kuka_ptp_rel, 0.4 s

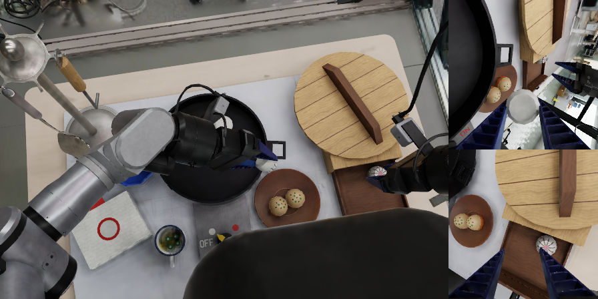R joints 11 -51 -3 -110 -69 67 -105, 266 -330 130, 29 36 -89, 36 -90 -25, 55. L joints -48 28 -53 -72 -80 -55 -113, 322 -92 166, -13 -78 -61, 4 -62 78, 45. Camera 140 26 967, 26 -4 -96, -16 -99 0

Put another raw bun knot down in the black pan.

R: PTP_REL {A1 -3.51, A2 -1.51, A3 6.70, A4 -2.43, A5 15.66, A6 3.22, A7 6.96}
R: GRIP(56.3)
L: PTP_REL {A1 -4.51, A2 1.75, A3 -4.66, A4 -3.50, A5 -7.40, A6 1.32, A7 2.58}
L: GRIP(0.0)
